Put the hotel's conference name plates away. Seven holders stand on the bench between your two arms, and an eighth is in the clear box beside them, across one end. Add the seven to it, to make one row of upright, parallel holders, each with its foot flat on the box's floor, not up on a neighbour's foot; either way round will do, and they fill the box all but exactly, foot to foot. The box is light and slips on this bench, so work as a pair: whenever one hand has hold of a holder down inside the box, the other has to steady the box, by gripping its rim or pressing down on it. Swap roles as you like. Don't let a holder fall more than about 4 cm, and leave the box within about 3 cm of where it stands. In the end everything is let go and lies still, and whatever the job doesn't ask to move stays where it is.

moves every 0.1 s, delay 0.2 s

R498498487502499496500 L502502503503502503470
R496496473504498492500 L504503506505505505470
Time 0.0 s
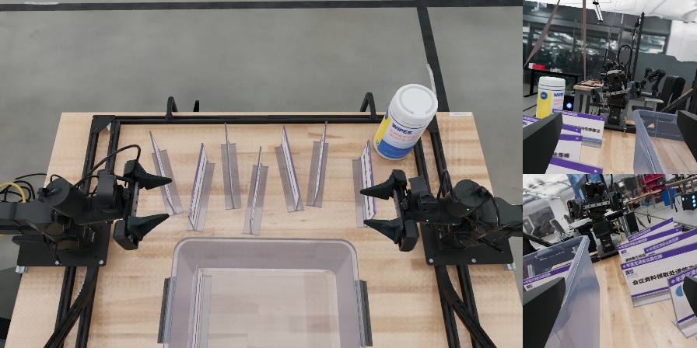C563 R555709335400502507508531595080 L455694333598481509506485401080

R495494466506497491500 L505504506507507507481
R494495466506498490500 L506504507507507508500
R494494464506497490500 L506504508508507508500
R496495475504498493500 L504503505505505505500
R496496476503498493500 L504503504505505504500
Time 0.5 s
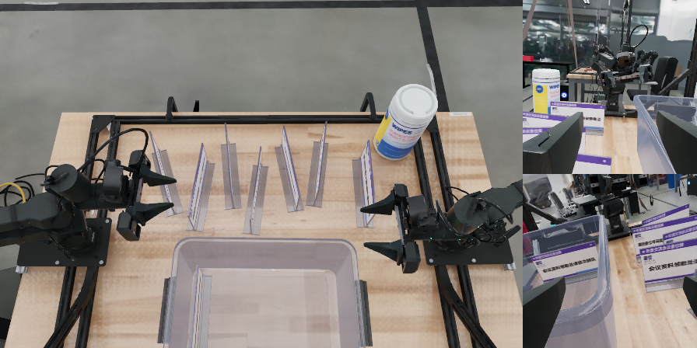C563 R553707321401516504507521598080 L457695337600491500499494400051

R495497470505498491500 L505504507506505506500
R494494464505497490500 L505504508508507507500
R496496475504498493500 L503502505506505505500
R496497475504498493500 L503503505505505505500
R495496469505498491500 L505505506506505507500
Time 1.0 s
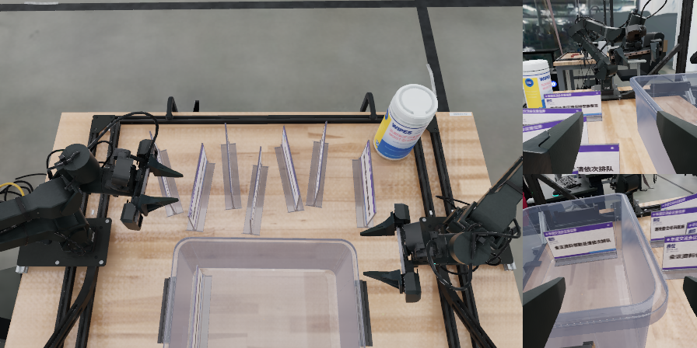C563 R551705307405530502506512599080 L459697340599502490489504401051

R494493463505497489500 L506504507508507507500
R496496475503498493500 L504503505505505505500
R497496475504498493500 L504503506506505506500
R496496469505497491500 L505505508507507508500
R495495468504497491500 L505504509508507507500
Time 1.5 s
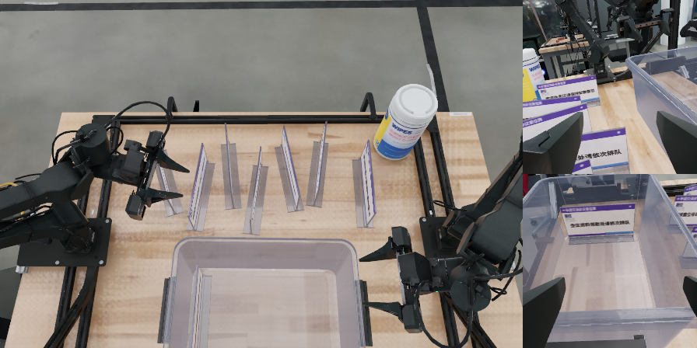C563 R549703293410543501503502600080 L461699344597514482481510402051

R497498483502499496500 L506505509509508509500
R499499495 L508507512511509511500
R500500500 L508507513513511512500
L508507514512511512500
L508507513511510512500
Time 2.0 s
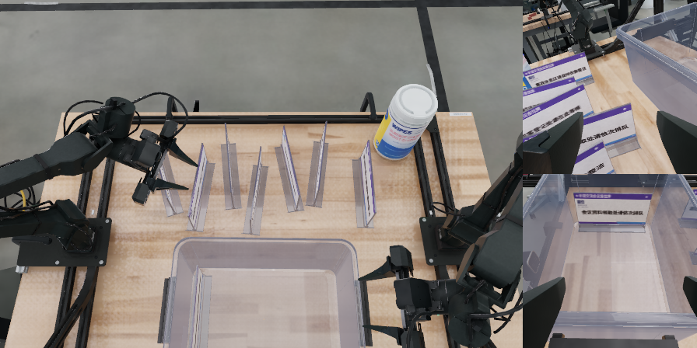C563 R548702284414551502500497600080 L465703350589536472462523410051

L508507514512510512500
L508507514512510512500
L508507514512511512500
L508507514512511512500
L508507514512511512500
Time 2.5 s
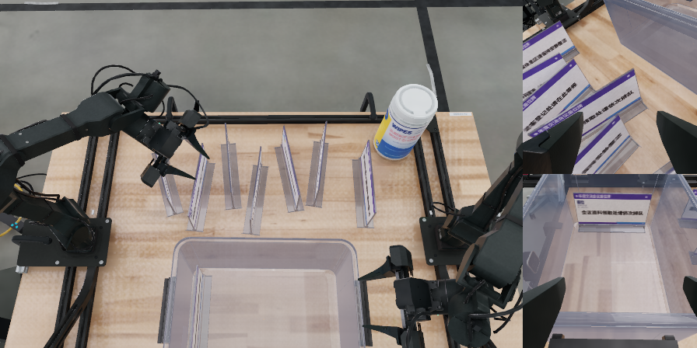C563 R548702284414551502500497600080 L468706356574558466443528423051

L508507513512510512500
L507507512512510512500
L505505509512510512500
L503504507512511512500
L502504507512511512500
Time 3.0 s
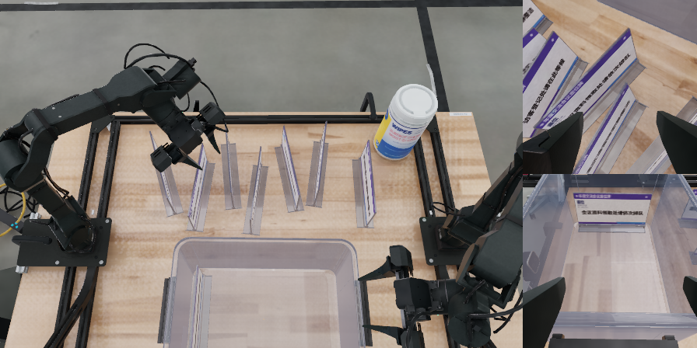C563 R548702284414551502500497600080 L472710363553579468424527441051

L502504507512510512500
L505506510512510512500
L507508513512510512500
L509512516511510512500
L509514518511510511500
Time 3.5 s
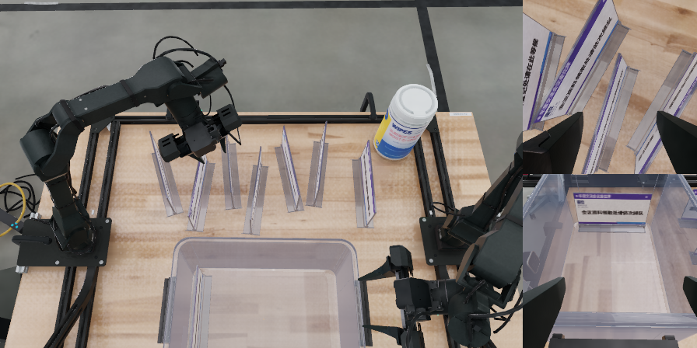C563 R548702284414551502500497600080 L474713367529593478410519461051

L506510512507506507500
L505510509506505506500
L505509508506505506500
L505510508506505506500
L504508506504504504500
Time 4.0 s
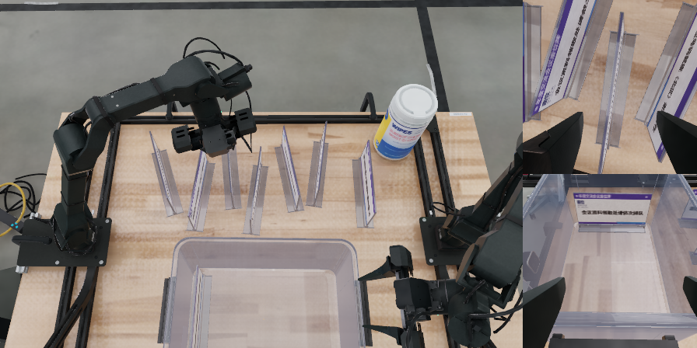C563 R548702284414551502500497600080 L477719374512599489403509476051

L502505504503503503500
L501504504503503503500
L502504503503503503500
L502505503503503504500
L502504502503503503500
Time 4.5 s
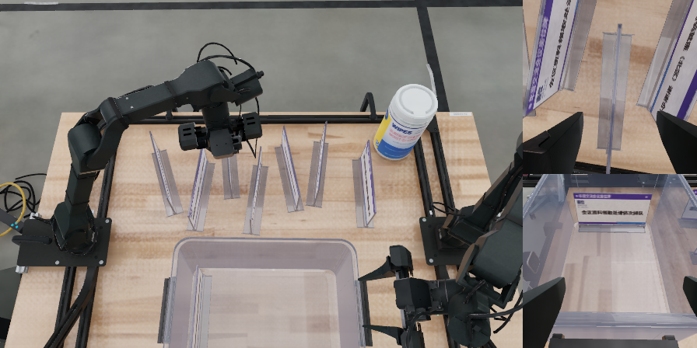C563 R548702284414551502500497600080 L478722377504600495402504482051

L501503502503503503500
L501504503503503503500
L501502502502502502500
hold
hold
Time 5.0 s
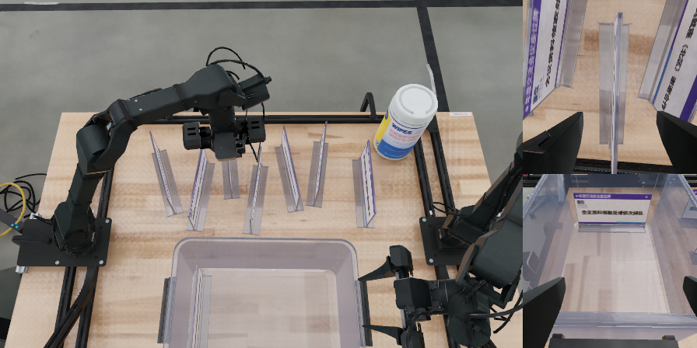C563 R548702284414551502500497600080 L479724378499600500401499487051

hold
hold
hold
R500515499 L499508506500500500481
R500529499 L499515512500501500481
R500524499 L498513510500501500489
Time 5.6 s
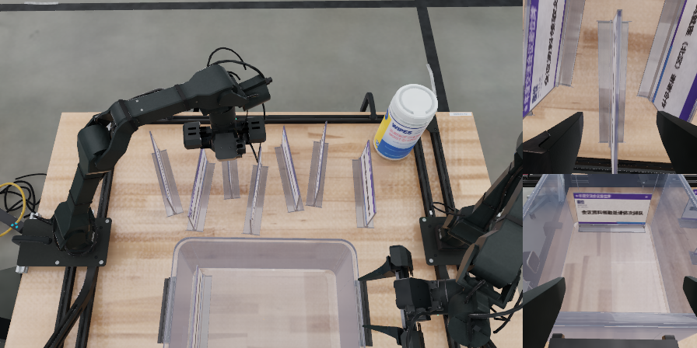C563 R548703284414551502500497600080 L479724378499600500401499488047

R500519499 L498515511
R500522499 L499520515500501499500
R500522500 L499521513
R500515500 L499519506
R501511501 L500510501500500500468
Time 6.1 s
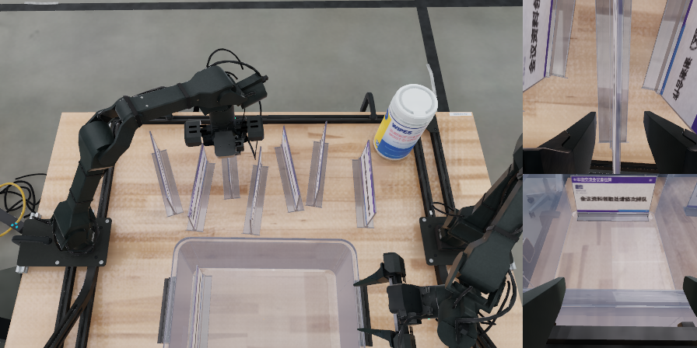C563 R548713283413549501501499600080 L478733385500600500401500489033

R502509501 L499504501500500500468
R502507501 L499501500500500500481
R502507501
R502507501
R501507502
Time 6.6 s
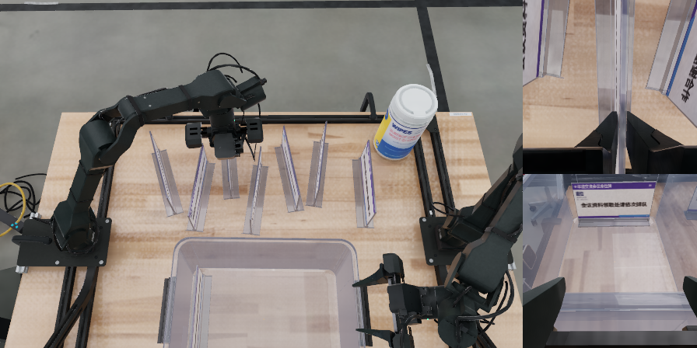C563 R547713283412547501501500600080 L478736386500600500401500490004

R502507501 L500490499
R502507501 L500479500
R502506501 L499469498501500498497
R502507502 L498464496502500496497
R502507501 L499469496501500496497
R502507501 L499471490501500495497
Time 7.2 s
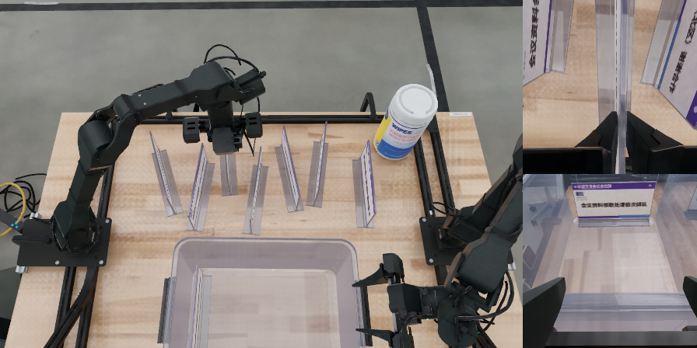C563 R547713283412547501501500600080 L478728385501600501401501490004

R502507502 L498470484502500494497
R502507501 L498467481502500493497
R502508501 L498478488501500495497
R502508501 L497479487501500495497
R502507501 L496474483502500493497
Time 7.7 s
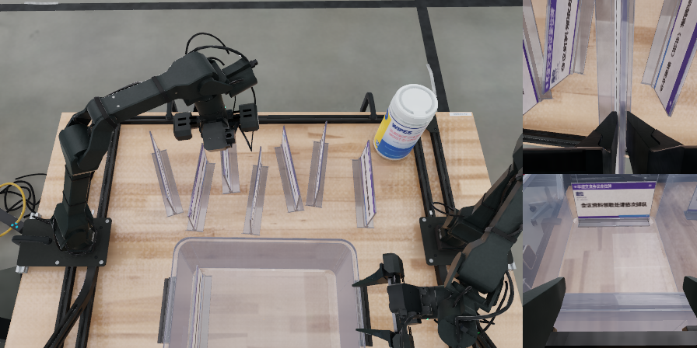C563 R547713283412547501501500600080 L477713379510599503401510490004

R502506501 L496468480502500491497
R502507501 L497478487501500494497
R502507501 L497479488501500493497
R502507501 L497476486502500492497
R502507502 L497473484502500492497
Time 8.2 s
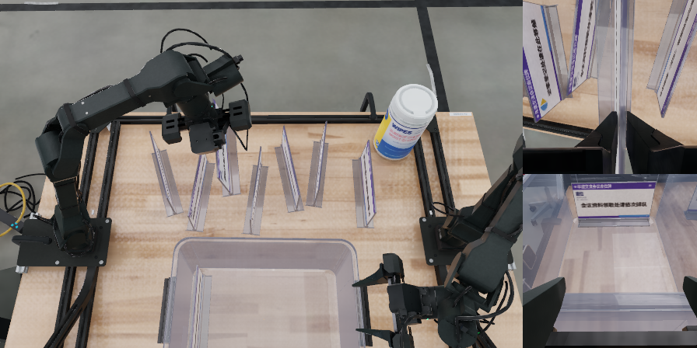C563 R547713283412547501501500600080 L476701372521598506403521491004

R502507501 L497478487501500493497
R502506501 L498487492500501496497
R502506501 L498489494500500497497
R502507501 L498489494501500496497
R501507501 L499489493501500496497
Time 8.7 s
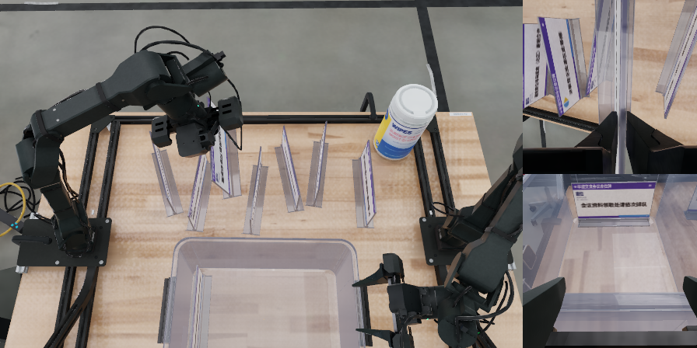C563 R547713283412547501501500600080 L475692366531595508405531492004

R502507501 L499490494501500497497
R502507502 L499492496500500498497
R502507501 L499493497500500497497
R502506501 L499494498
R502507502 L500495497
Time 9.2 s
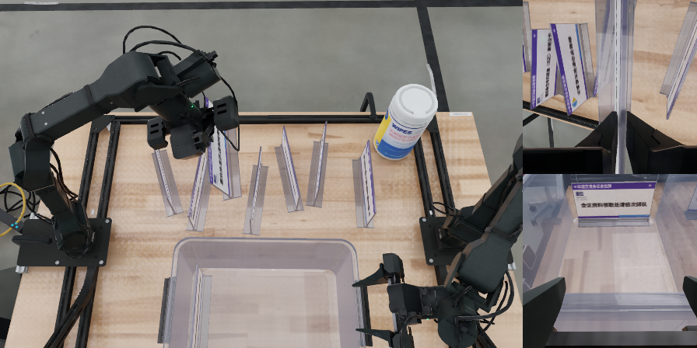C563 R547713283412547501501500600080 L474687363535593508407536492004

R502507501 L500494497501500498497
R502508501 L499495497
R502508501 L499496499
R502507501 L500498500
R502507501
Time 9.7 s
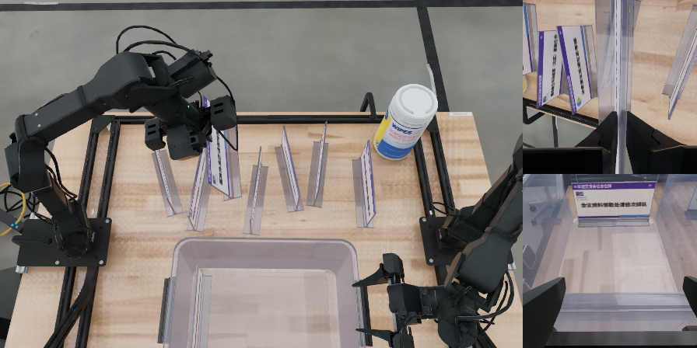C563 R547713283412547501501500600080 L474685362537592509408538492004

R502507501
R502507501
R502507501
R502507501
R502507501
R502507501
R502507502
R502507502
R502506501
R502507501 L500500487500501499497
R502507501 L500500475
R502507502 L500499465
R502507501 L499499464499501499497
R502507501 L498499463
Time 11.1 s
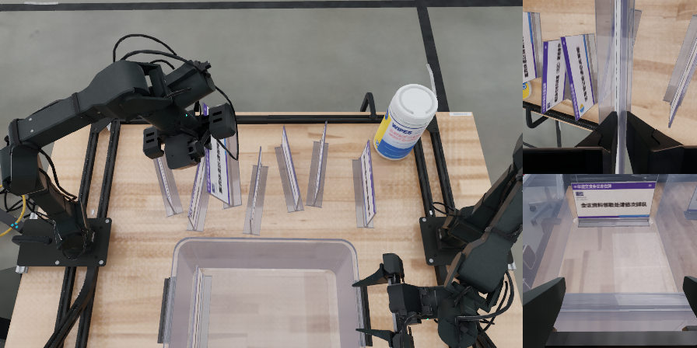C563 R547713283412547501501500600080 L474685355539592509408539493004

R502508501 L498500477
R502507501 L498499476499502499497
R502507502 L498499471
R502507501 L498499462498502499497
R502507501 L498499477
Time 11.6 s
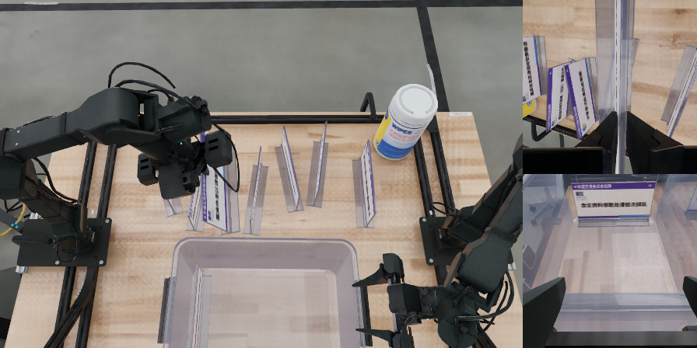C563 R547713283412547501501500600080 L474684340540591507409541495004

R502507501 L498499477498501500497
R502507501 L498498469498502500497
R502507501 L498498461497503500497
R502507501 L499499477
R502507501 L501500478498501499497
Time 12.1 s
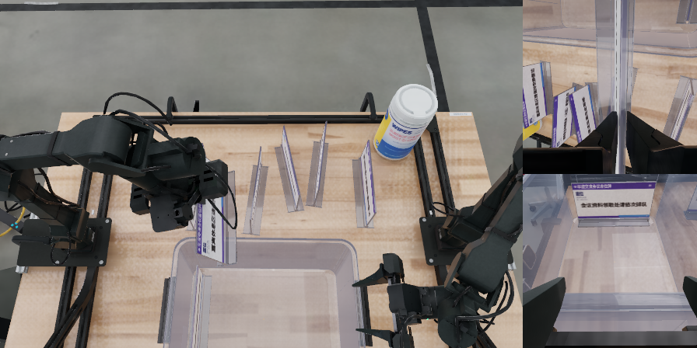C563 R547713283412547501501500600080 L473683324541591503409542496004

R502507501 L502501470497502498497
R502507501 L502501462497502498497
R502507501 L501501476
R502507501 L501501476499501501497
R502507501 L502501470498502501497
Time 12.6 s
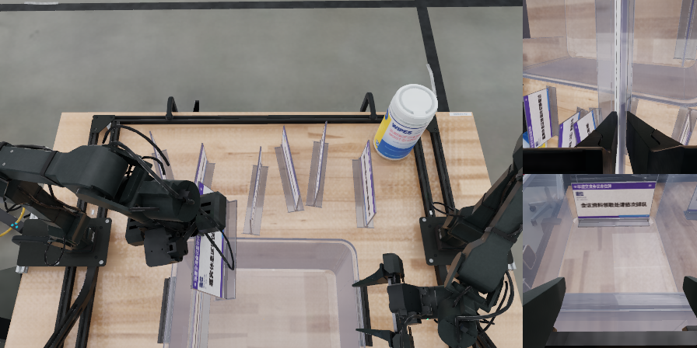C563 R547713283412547501501500600080 L474683309543590499410543497004

R502507501 L502501461497503502497
R502507501 L502500477
R502507501 L503507478499501503497
R502507501 L505514473499501505497
R502507501 L505517466499502506497
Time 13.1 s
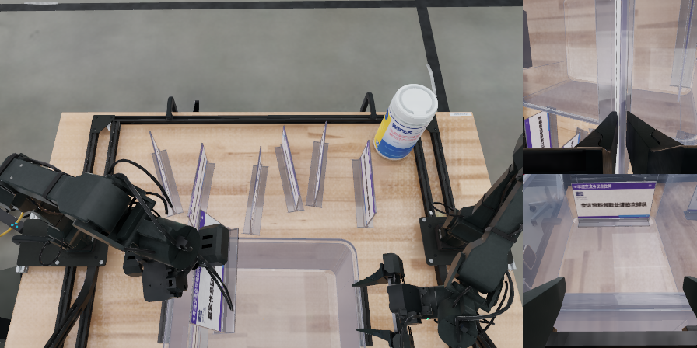C563 R547713283412547501501500600080 L475683296542591495409542499004

R502507501 L506524477500501508497
R502507501 L507532488501500509497
R502507501 L508537493502500511497
R502507501 L505523496501500507497
R502507501 L504522497501500507497
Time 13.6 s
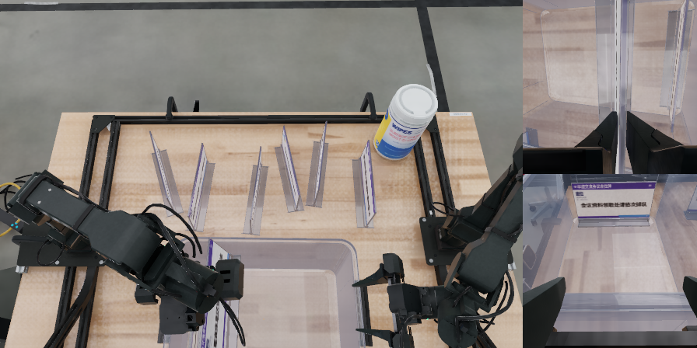C563 R547713283412547501501500600080 L478695286530595495405530500004

R502507501 L506529498502500509497
R502507502 L509537498502500511497
R502507501 L505524499501500507497
R502507501 L504523499501500506497
R502507501 L505531499502500507497
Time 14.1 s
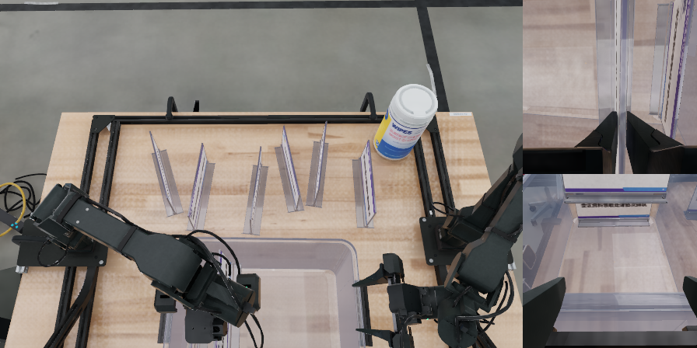C563 R547713283412547501501500600080 L481710285515599498401515500004

R502507501 L506538498502500509497
R502507501 L504524499501500506497
R502507501 L503520499501500504497
R502507501 L503521499500501504497
R502507501 L503523499501500504497
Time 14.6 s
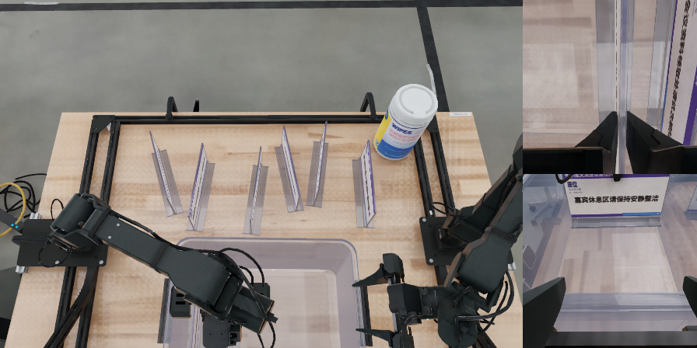C563 R547713283412547501501500600080 L483723284505600500400505500004

R502507501 L502518499501500503497
R502507501 L501510499
R502507501 L500509500
R502507501 L500509500
R502507501 L499510500
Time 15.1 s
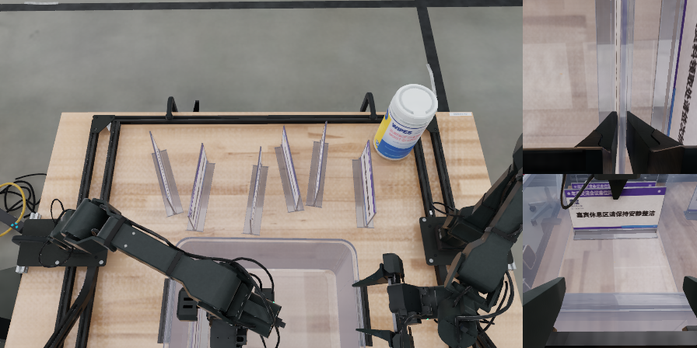C563 R547713283412547501501500600080 L484731284500600501400500500004

R502507501 L499508501
R502507501 L500505500
R502507501 L500504500
R502507501 L499504500
R502507501 L499506501
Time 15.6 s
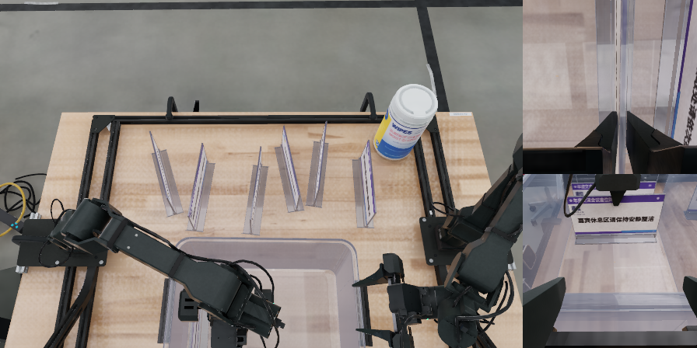C563 R547713283412547501501500600080 L484734284500600501400500500004

R502507501 L500506500
R502507501 L500503500
R502507501 L499502500
R502507501
R502507501 L499502500
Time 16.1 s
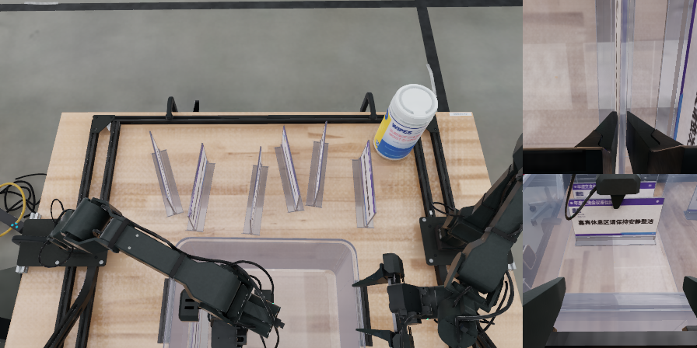C563 R547713283412547501501500600080 L484736284501600501400501500004

R502507501
R502507501 L499502500
R502507501
R502507501
R502507501
R502507501 L500500500500500501517
R502507501 L500498500500500501517
R502507501 L500487500500500500513
R502507501 L500475501
R502507501 L501465508498500497500
R502507501 L500461517497501497500
R502507501 L500460529496501496531
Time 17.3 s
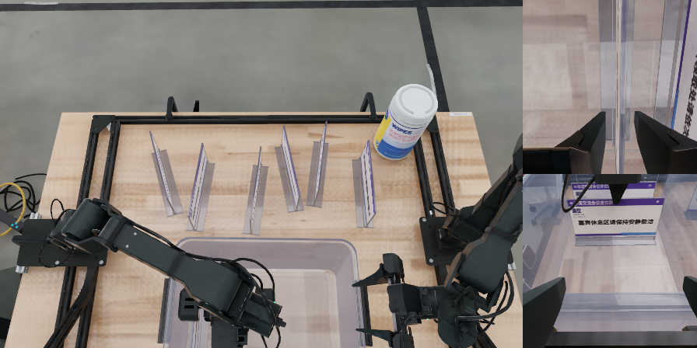C563 R547713283412547501501500600080 L484728285501600501400501500020

R502507501 L498460537496501495531
R502507502 L495470538495501495519
R502507501 L491481534495502497500
R502508501 L489486532495502498500
R502507501 L494491519497501498500
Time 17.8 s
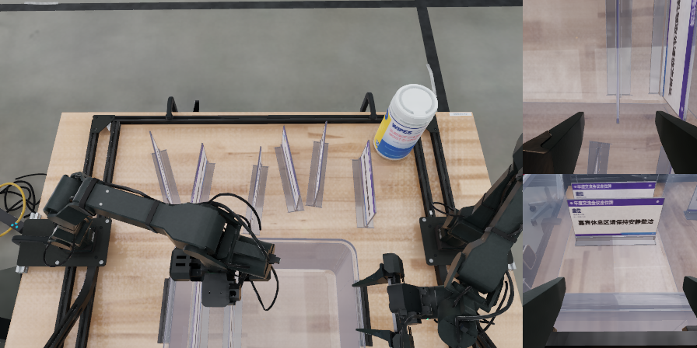C563 R547713283412547501501500600080 L483713300507600494400507501049

R502507501 L493493521498501499500
R502507501 L490493527497502499500
R502507501 L488492535496502499500
R502506501 L493494521
R502507501 L493498521498501499500
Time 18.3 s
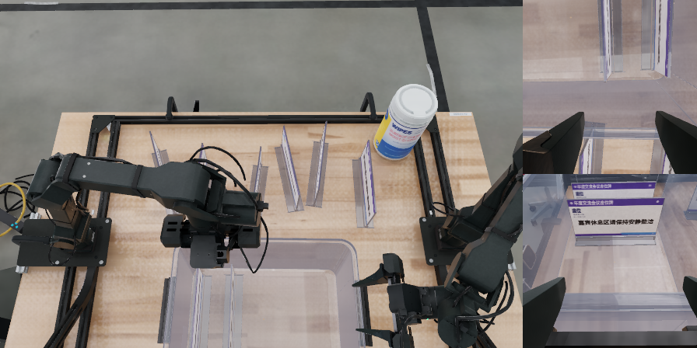C563 R547713283412547501501500600080 L479708313509599487401510504049

R502507501 L490500528497501499500
R502507501 L488502536496502499500
R502507501 L492500521497502499500
R502507501 L492503520497501499500
R502507501 L491505526496501499500
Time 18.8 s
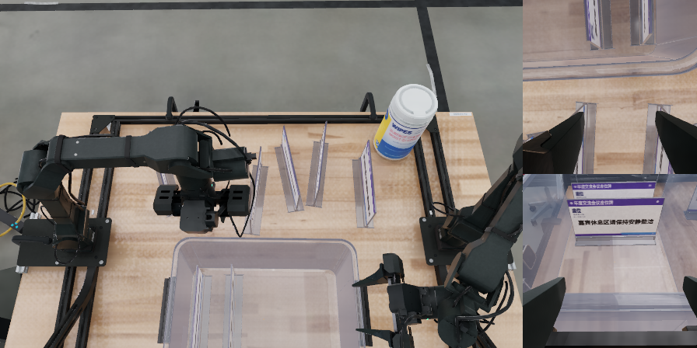C563 R547713283412547501501500600080 L474708327510598481401512506049

R502507501 L489508534496502499500
R502507501 L493504521498502499500
R502507501 L493505520497502500500
R502507501 L491508526496502501500
R502507501 L488510534496502501500
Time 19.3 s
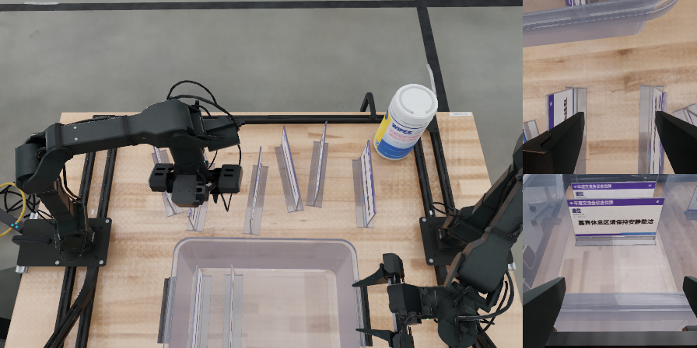C563 R547713283412547501501500600080 L470711339511596475401513507049

R502507501 L493506520
R502507501 L493509518498500501500
R502507501 L492514522499501502500
R502507501 L490515526499500502500
R502507501 L493510519500501501500
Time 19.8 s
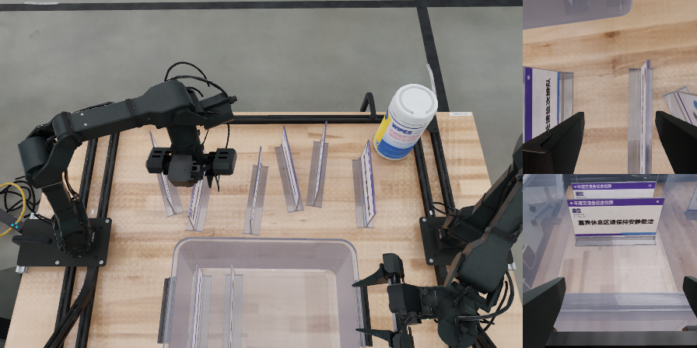C563 R547713283412547501501500600080 L465715351509595470401512508049

R502507501 L494509515499500502500
R502507501 L496509513
R502507501 L497508511499500502500
R502507501 L497506509
R502507501 L498504507499501502500
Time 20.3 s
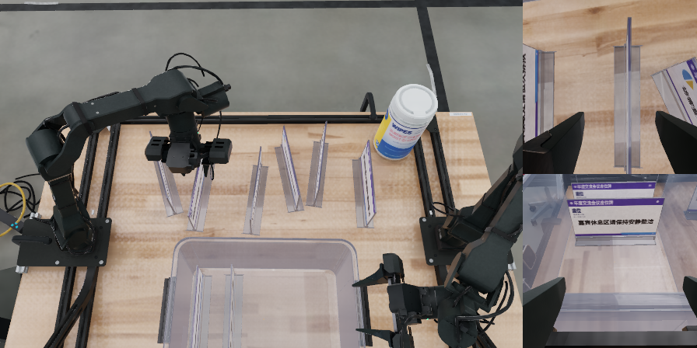C563 R547713283412547501501500600080 L462721359506595468401509509050

R502507501 L498503506
R502507501 L498503505
R502507501 L498503504
R502507501 L499503504
R502507501 L499502504
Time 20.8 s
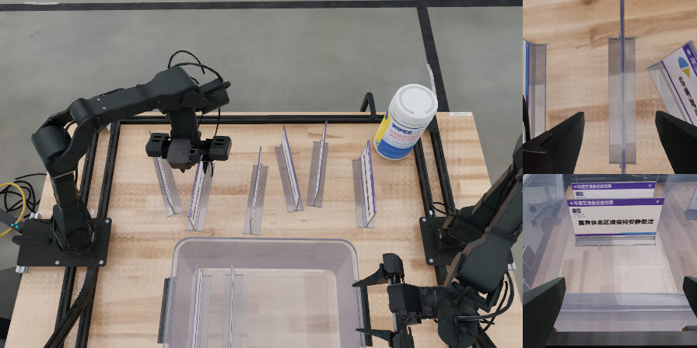C563 R547713283412547501501500600080 L460723362504594467401508510050

R502507501 L499502504500500501500
R502507501 L499500502
R502507501
R502507501
R502507501
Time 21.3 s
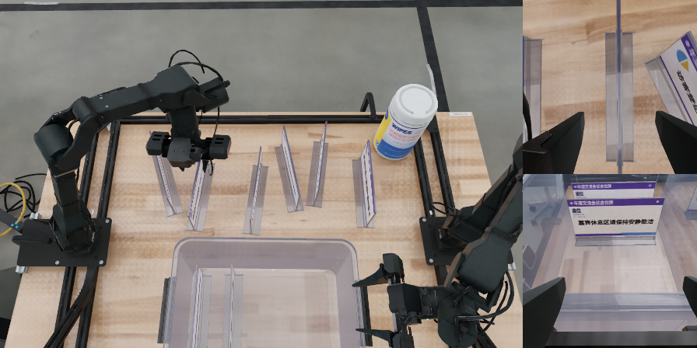C563 R547713283412547501501500600080 L460725364503595467401507510050

R502507501
R502507501
R502507501
R502507501
R502507501 L500509498500500502483
R502507501 L500518496499500504483
R502507501 L499523494499500506489
R502507501 L499524495499500506500
R502507501 L499520497499500503500
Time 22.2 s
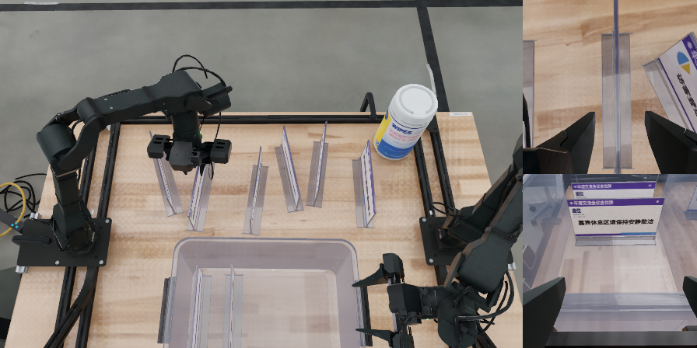C563 R547713283412547501501500600080 L460729363500594467401504510034

R502507501 L499517498
R502507501 L500509500500500500467
R502507501 L500504499500500500467
R502507501 L500501499500500500480
R502507501
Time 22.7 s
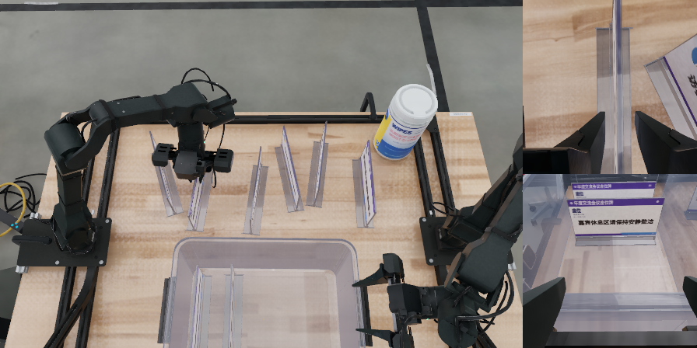C563 R547713283412547501501500600080 L460736362497594467401500510012

R502507501
R502507502
R502507501 L500490500
R502508501 L500480500
R502507501 L498467499501500495497
R502507501 L496459498501500490497
R502507501 L503455495501500485497
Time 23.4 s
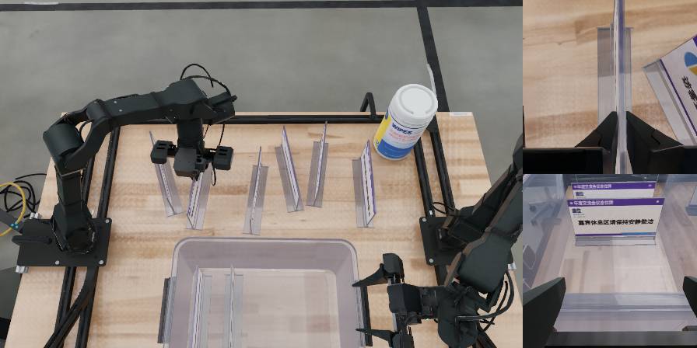C563 R547713283412547501501500600080 L460731362497594467401501510004

R502507501 L510455492502500482497
R502507501 L515454491502500480497
R502507501 L516452491501500480497
R502507501 L520450491500500480497
R502507501 L522448491500499480497
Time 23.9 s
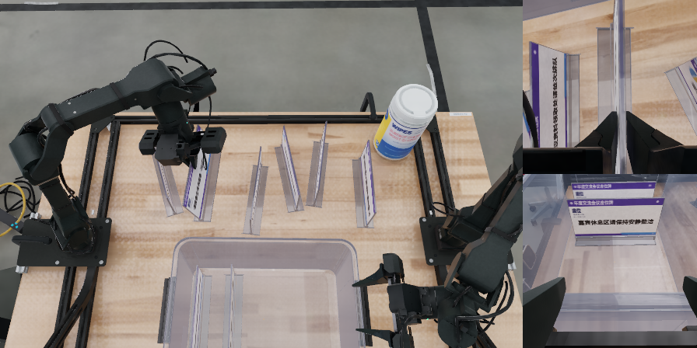C563 R547713283412547501501500600080 L463709359523592469404527510004

R502507501 L520454491500500484497
R502507502 L518460493500500487497
R502507501 L511478496500500493497
R502508501 L503493498
R502507501
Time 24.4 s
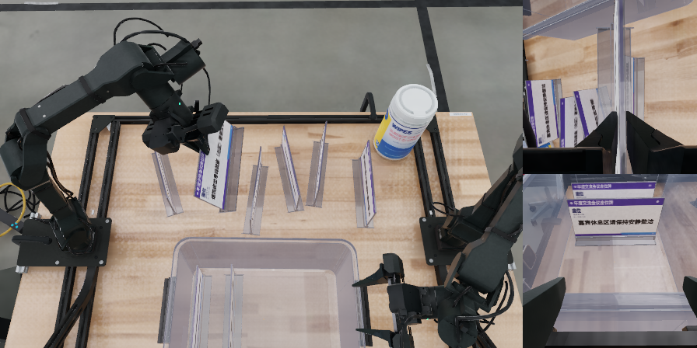C563 R547713283412547501501500600080 L473687355547583470415552510004

R502507502
R501507502
R502507501
R502507501
R502507501
R502506501 L503500488500500501497
R502508501 L506499477500499502497
R502507501 L508497467500499503497
R502507501 L507497465500499503497
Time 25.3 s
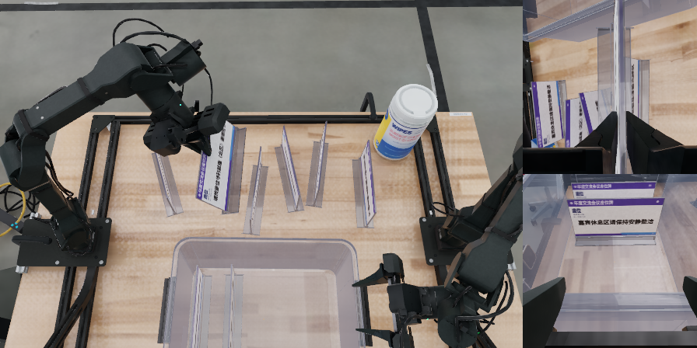C563 R547713283412547501501500600080 L474687352548583470415552510004

R502507501 L507497464500499503497
R502507502 L506496464500498503497
R502507502 L505495464499498503497
R502507501 L505494464499499503497
R502507501 L503496478
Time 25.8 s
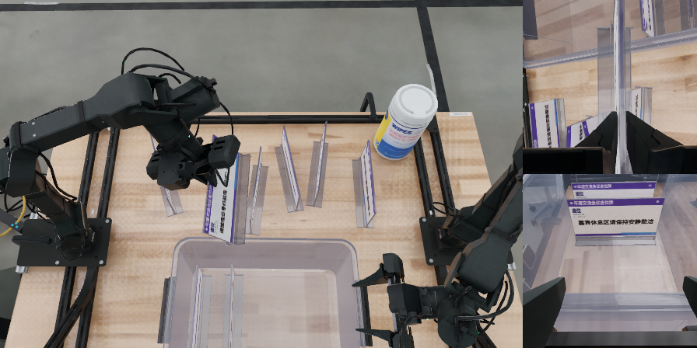C563 R547713283412547501501500600080 L478686334543586472412547508004

R502507501 L503497478498500502497
R502507501 L505497472497499502497
R502508501 L506495463497499503497
R502507501 L504497478
R502507501 L506498478498500501497
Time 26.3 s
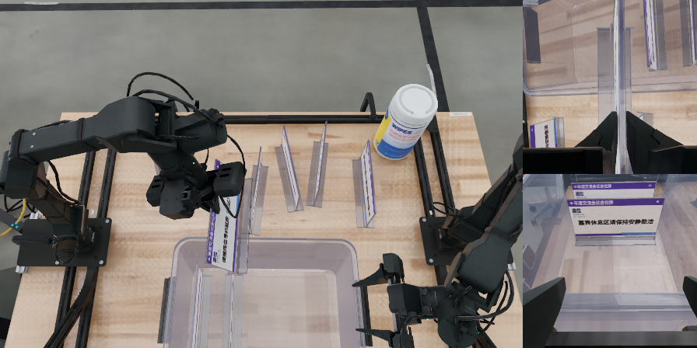C563 R547713283412547501501500600080 L480683320540586469410544505004

R502507501 L508499471497500500497
R502507502 L510498463496500500497
R502507501 L506499478
R502507501 L506499479498500502497
R502506501 L508500472497500503497
